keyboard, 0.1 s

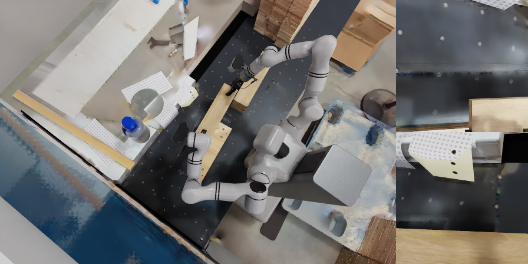R 182 1130 526, -39 92 -7, 39 24 89, 62. L 19 1131 249, 6 97 24, 48 -24 85, 62. Camera 1306, 0 97 24, 100 0 0

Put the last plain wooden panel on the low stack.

R> d9 w9 L> d9 w9
